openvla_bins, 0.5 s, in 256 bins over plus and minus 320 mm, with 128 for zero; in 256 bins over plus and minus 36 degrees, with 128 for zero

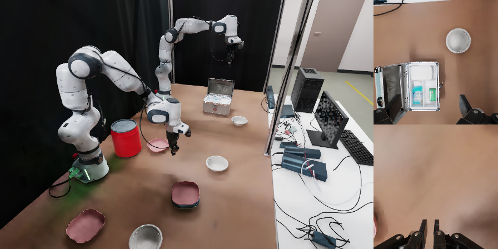R -84 170 1205, -3 84 54, 41 50 -76, 14. L 354 -478 1591, 9 86 51, -35 51 -79, 87. Camera 875, 0 -86 -51

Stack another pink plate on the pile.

109 109 166 173 69 126 41 128 128 128 128 128 128 253
